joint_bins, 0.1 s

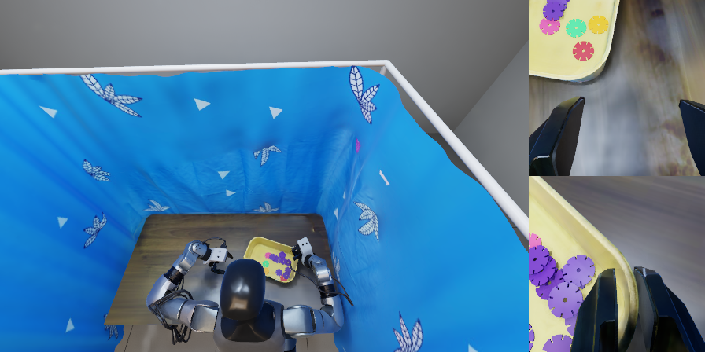R joints -20 -41 -3 -15 36 57 30, 304 -166 58, 59 49 -64, 49 -85 -19, 11. L joints -33 80 -14 -22 -35 22 -79, 203 123 139, -12 -69 -72, -98 18 0, 60. Camera -82 -58 1075, 64 4 -77, 4 -100 -2

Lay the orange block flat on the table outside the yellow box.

128 131 129 129 127 127 126 0 116 120 117 130 137 128 122 184
